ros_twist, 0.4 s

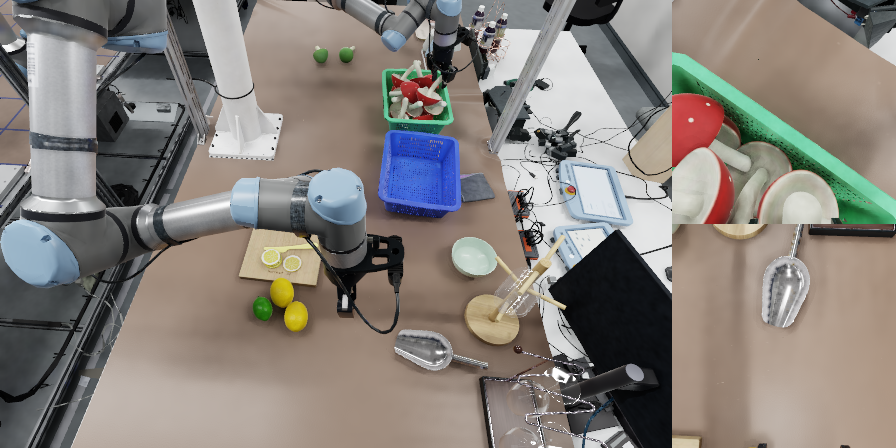R 434 -835 332, 10 -6 -99, -1 -100 5, 52. L 745 133 196, 14 10 -99, 59 -81 0, 52. Camera 420 -1130 1011, -3 57 -82, 100 6 1

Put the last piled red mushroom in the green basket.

right_twist: {linear: {x: 0.000, y: 0.000, z: 0.000}, angular: {x: 0.00, y: 0.00, z: 0.00}}
right_gripper: {position: 0.052}
left_twist: {linear: {x: -0.004, y: -0.001, z: 0.053}, angular: {x: 0.00, y: 0.00, z: 0.00}}
left_gripper: {position: 0.052}
